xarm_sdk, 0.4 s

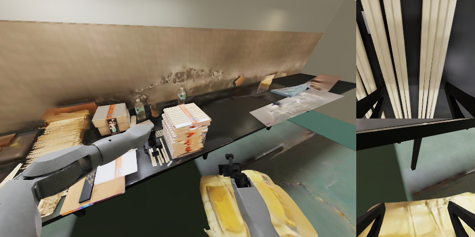R 603 -274 -23, 80 -7 -60, 1 -99 12, 89. L 691 243 12, 0 0 -100, -40 92 0, 83. Base. Camera 151 61 703, 81 0 -58, 0 -100 0
right.set_servo_cartesian([603.1, -274.4, -23.3, 168.3, -52.0, 9.8])
right.set_gripper_position(842)
left.set_servo_cartesian([691.2, 243.0, 11.9, 179.9, 0.0, -156.4])
left.set_gripper_position(780)
base.move(0.0, 0.0, 0.0)

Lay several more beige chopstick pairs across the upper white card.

left.set_servo_cartesian([691.4, 243.4, 11.9, 179.9, 0.1, -156.4])
left.set_gripper_position(731)
base.move(-0.3, 0.0, 0.0)
